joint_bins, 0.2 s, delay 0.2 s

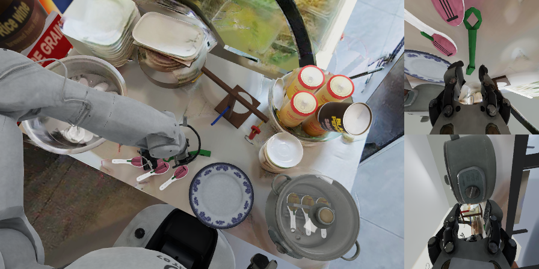R joints -149 -94 81 -115 -4 -37 -19, 197 -236 92, 95 -28 -12, -9 12 -99, 56. L joints -15 -54 41 -108 172 -16 38, 362 141 61, 11 -14 -98, 76 65 -1, 32. Camera 240 13 891, 23 13 -96, 49 -87 0

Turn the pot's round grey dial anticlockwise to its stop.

133 129 129 128 130 133 128 119 128 128 128 128 128 128 128 68
